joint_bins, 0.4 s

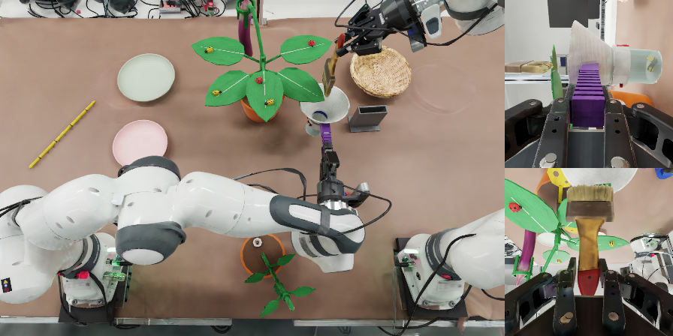R joints 31 -11 -13 -121 49 115 87, 473 -197 427, -7 74 -67, -100 -5 5, 30. L joints -75 58 -20 -75 103 85 -40, 293 -193 200, 100 -3 -7, -7 0 -100, 23. Camera -84 17 1053, 35 1 -94, 0 -100 -1

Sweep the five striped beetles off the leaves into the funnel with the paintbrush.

127 126 128 144 122 115 141 0 128 128 128 128 128 128 128 1
